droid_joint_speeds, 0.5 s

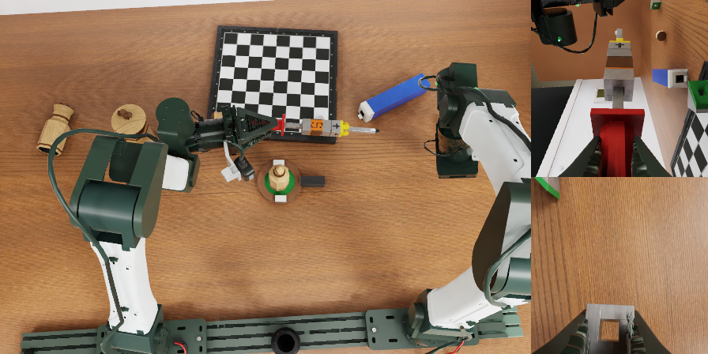R joints -8 100 66 -55 20 90, 296 -346 85, -2 -35 -94, -99 13 -3, 24. L joints -12 124 49 71 71 97, 378 8 130, 12 -99 -2, 6 3 -100, 20. Camera 8 26 895, 33 0 -94, -5 -100 -1

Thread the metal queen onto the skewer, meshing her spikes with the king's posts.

[-0.20, 0.11, 0.25, -0.19, -0.72, -0.23, 1.00, 0.00, 0.00, 0.00, 0.00, 0.00, -0.01, 1.00]
